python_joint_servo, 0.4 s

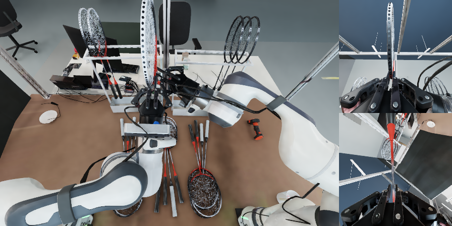R joints 25 -4 21 -99 139 152 13, 470 47 737, 39 89 26, -74 46 -49, 18. L joints -39 -14 -31 -117 123 102 -117, 365 52 790, 82 -4 56, -4 -100 0, 10. Camera 6 8 1116, 58 -2 -81, 1 -100 3
right.servo_j([0.443, -0.063, 0.373, -1.723, 2.428, 2.658, 0.228])
right.gripper.move(0.018)
left.servo_j([-0.677, -0.246, -0.543, -2.046, 2.151, 1.780, -2.051])
left.gripper.move(0.010)

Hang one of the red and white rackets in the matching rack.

right.servo_j([0.422, -0.256, 0.295, -1.998, 2.346, 2.517, 0.305])
right.gripper.move(0.034)
left.servo_j([-0.657, -0.269, -0.472, -1.943, 2.150, 1.892, -1.973])
left.gripper.move(0.000)
